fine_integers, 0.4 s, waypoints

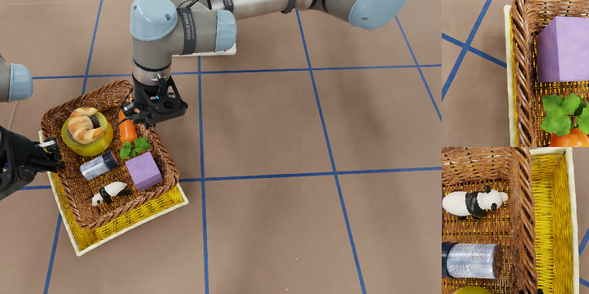R 601 -353 163, -11 22 -97, 40 -88 -25, 15. L 496 -138 165, 10 -21 -97, 41 -88 24, 16. Camera 872 2 803, -42 5 -90, 7 100 3
60095,-35289,16342,-28320,-6192,900,1547,49603,-13818,16544,28397,6269,732,1567

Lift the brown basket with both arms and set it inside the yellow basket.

60525,-36576,16201,-28316,-6176,877,3,49924,-15162,16433,28371,6240,726,0
